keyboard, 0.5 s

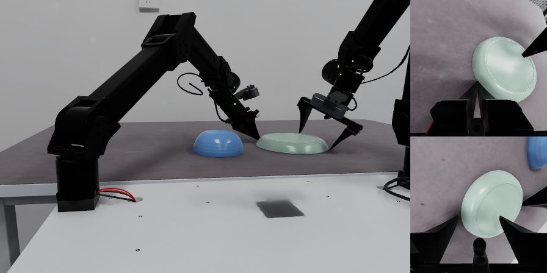R 308 162 855, -33 91 23, -75 -41 52, 92. L 157 178 953, 66 75 9, 39 -24 -89, 0. Camera 196, 0 19 98, 100 -1 0

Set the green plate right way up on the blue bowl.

R> a1 f5 w2 k1 l1 L> d1 f6
